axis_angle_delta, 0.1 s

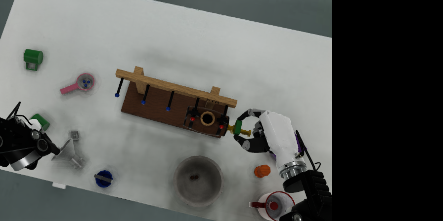R 412 -111 133, -2 93 -37, 100 4 6, 33, tips -57 131 163, -66 184 181, -59 123 127, -78 125 114, -99 131 105. L 258 291 95, -7 -50 -86, 36 80 -49, 24, tips 5 121 196, 6 178 201, 20 129 150, 41 136 144, 62 141 138. Camera 199 -2 1002, 23 7 -97, 28 -96 0

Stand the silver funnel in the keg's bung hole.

right gripper: 0.0; thumb: 0.0 0.0 0.0
left position: -0.1 -1.1 -1.8; rotation: 0.01 0.70 -0.71 0.6; gripper: 2.2; thumb: 0.0 0.1 0.0; index: 0.0 0.0 0.0
